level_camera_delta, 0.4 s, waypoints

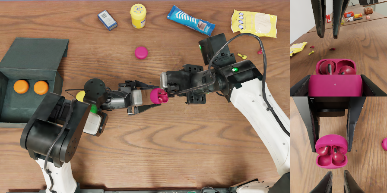R 84 721 272, -59 80 14, -6 -21 98, 13. L 37 769 268, 99 2 10, 10 22 -97, 49. Camera 906, 1 94 33, 100 -1 0

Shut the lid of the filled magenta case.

R520540500496490524487 L500500500501499500493
